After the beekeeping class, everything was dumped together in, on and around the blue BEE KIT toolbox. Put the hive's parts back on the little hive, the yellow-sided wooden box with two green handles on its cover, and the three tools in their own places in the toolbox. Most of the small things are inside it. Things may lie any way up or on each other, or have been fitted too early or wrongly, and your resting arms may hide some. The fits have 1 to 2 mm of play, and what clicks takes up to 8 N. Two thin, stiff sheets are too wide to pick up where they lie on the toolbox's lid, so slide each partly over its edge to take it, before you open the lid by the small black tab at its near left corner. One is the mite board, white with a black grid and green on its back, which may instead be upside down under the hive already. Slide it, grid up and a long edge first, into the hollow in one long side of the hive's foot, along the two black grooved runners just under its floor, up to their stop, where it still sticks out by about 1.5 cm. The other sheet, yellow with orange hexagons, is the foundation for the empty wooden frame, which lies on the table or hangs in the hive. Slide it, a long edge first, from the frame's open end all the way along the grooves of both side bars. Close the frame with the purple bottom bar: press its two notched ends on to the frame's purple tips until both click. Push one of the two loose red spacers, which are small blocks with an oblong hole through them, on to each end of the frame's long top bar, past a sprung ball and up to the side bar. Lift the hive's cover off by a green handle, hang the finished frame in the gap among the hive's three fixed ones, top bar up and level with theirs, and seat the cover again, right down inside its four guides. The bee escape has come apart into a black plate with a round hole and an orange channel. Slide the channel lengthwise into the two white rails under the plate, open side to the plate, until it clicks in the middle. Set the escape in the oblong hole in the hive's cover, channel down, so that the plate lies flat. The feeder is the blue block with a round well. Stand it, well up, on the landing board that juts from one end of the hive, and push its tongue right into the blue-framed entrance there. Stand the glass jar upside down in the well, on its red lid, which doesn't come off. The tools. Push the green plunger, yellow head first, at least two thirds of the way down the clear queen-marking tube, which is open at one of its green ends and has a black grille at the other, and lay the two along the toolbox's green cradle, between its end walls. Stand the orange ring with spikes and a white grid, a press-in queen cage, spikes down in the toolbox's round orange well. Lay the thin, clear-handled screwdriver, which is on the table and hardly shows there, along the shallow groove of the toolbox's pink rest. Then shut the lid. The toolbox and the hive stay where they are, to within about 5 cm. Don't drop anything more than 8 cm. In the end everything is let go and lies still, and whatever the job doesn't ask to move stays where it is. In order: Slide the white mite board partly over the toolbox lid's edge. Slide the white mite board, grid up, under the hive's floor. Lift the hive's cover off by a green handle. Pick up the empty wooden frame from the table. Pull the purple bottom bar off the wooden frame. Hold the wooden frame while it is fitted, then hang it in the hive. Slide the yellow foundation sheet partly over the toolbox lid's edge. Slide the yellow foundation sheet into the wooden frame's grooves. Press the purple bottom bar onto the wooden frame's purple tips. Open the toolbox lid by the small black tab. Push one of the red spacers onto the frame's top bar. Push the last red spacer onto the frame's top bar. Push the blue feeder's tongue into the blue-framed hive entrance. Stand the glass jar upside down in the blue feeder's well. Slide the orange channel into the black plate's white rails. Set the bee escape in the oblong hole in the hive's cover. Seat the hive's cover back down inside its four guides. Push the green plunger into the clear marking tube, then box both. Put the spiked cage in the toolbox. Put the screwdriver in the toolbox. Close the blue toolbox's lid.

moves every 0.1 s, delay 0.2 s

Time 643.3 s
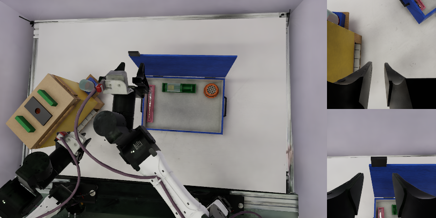C582 R461642296505508600600499495050 L416669242537566565578515440021

R498501499
R498501499
hold
hold
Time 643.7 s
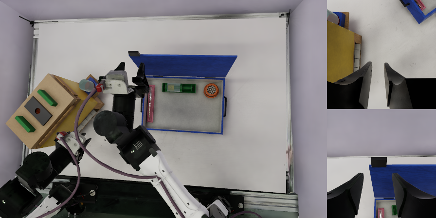C582 R461642296505508600600500495050 L416669242537566565578515440021

R499501503
R500501507
R500501511
R502502513
R502503509
R502503508
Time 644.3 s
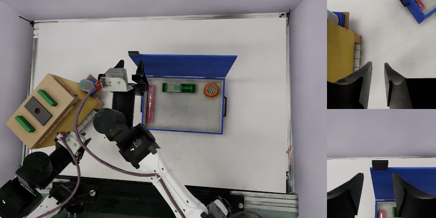C582 R461641298504507600600500496050 L416669242537566565578515440021

R501503507
R501502507
R502503508
R502504509
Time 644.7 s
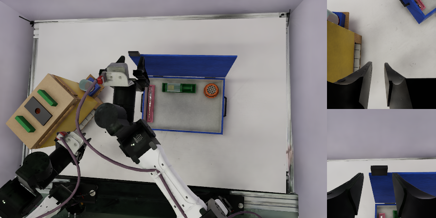C582 R461641301505507600600501495050 L416669242537566565578515440021

R502504508
R501505505
R501505502
R501504500
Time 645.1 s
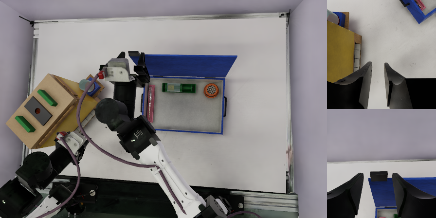C582 R462641303505506600600501495050 L416669242537566565578515440021

R501503500
R501504499
R501504500
R501503500
R501502500
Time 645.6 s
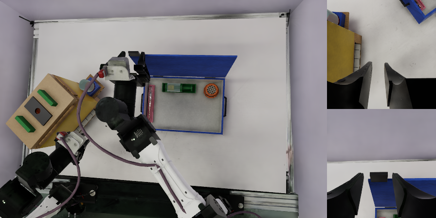C582 R462642304504507600600501496050 L416669242537566565578515440021

hold
hold
hold
hold
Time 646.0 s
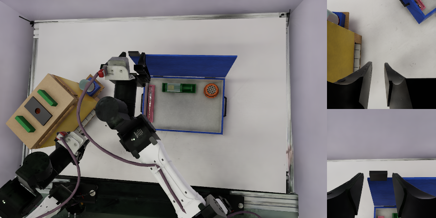C582 R462643304505508600600500496050 L416669242537566565578515440021

R500500500501500500492
R499500499500500500492
R499500495500500500484
R499500491500500500484
R498501483500500500484
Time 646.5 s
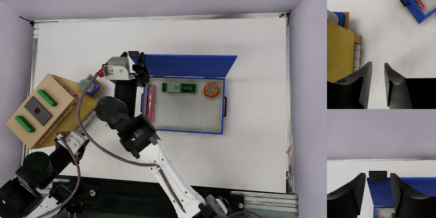C582 R462643304505508600600499495042 L416669242537566565578515440021

R500502476499500501484
R500504464496500501484
R500506454493500500492
R500511446490500500492
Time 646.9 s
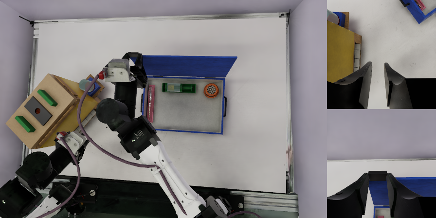C582 R462643302505507600600500495030 L416669242537566565578515440021

R500515441487500500492
R500515451488500500490
R499519452487500500490
R499523451486499500490
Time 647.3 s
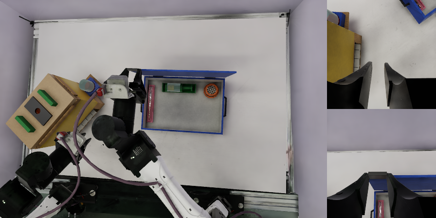C582 R461643290505514599600500495030 L416669242537566565578515440021

R499523454487499500490
R499529451485499500490
R499533451484499500490
R499532455485499500490
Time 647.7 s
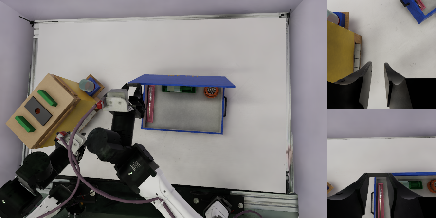C582 R461646280505523597600500495030 L416669242537566565578515440021

R499538454484499500490
R499543454484499500490
R499541459485499500490
R499547459484499499490
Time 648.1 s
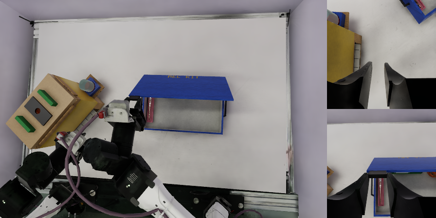C582 R460651271505533594600500495030 L416669242537566565578515440021

R499551460483499499490
R500549464484499499490
R499555465483499499490
R499559467482499499490
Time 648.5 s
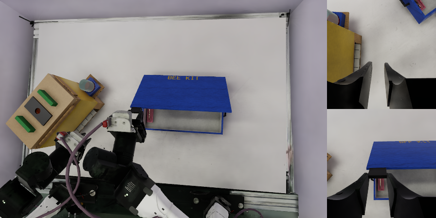C582 R460658261505542591600500495030 L416669242537566565578515440021

R499556471483500499490
R499562473482500500490
R499565474481499500490
R498560478483499500490
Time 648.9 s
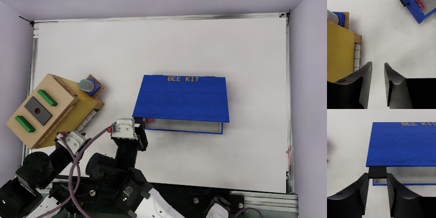C582 R459667254504550586600500495030 L416669242537566565578515440021

R498560482483500500490
R498554488486501500490
R498546492489502501490
R498541495491502501490
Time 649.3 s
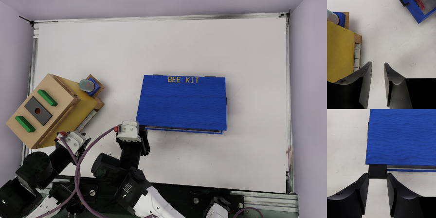C582 R459680247502563577600499498030 L416669242537566565578515440021

R499532499494502502490
R499527501495502503490
R499522503496502503490
R499519504497502503490
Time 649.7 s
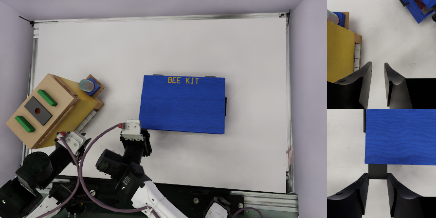C582 R459691244503571570600497498030 L416669242537566565578515440021

R499517504498503503490
R499516505499503503490
R499516505499503503490
R499515505499502503490
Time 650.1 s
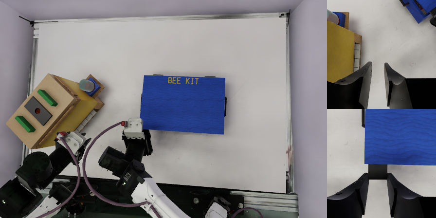C582 R459695243503574567600497499030 L416669242537566565578515440021

R499514505500502503490
R499510506500502503490
R499507506501502503490
R499505506502502503490
